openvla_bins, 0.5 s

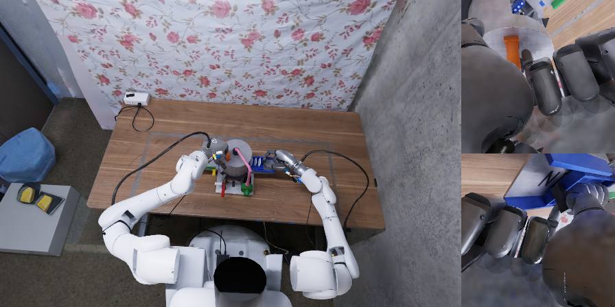R 167 41 1305, -71 32 62, -6 86 -50, 10, tips -53 -154 226, -53 -171 227, -21 -142 134, -1 -145 130, 17 -145 120. L -31 31 1192, -2 51 86, 7 -86 51, 57, tips -84 134 217, -83 205 217, -35 150 115, -15 151 116, 7 157 113. Camera 1264, 2 -51 -86

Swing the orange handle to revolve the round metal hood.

123 127 128 128 128 128 0 128 128 128 128 128 128 128 128 128 128 128 128 128 128 128 128 128 128 128 128 128 161 128 128 128 128 128 128 128 128 128 128 128 128 128 128 128
